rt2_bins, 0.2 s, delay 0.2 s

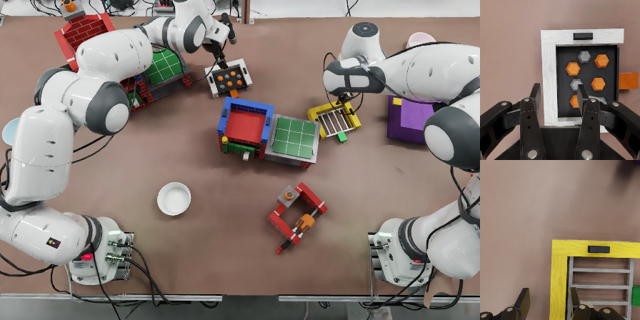R 533 -341 78, -2 -8 -100, -92 -40 5, 48. L 692 103 86, 6 -28 -96, -96 -28 2, 48. Camera -68 31 1063, 32 0 -95, 1 -100 0

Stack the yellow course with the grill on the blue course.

0 128 129 128 129 128 127 116 128 128 128 128 129 129 115
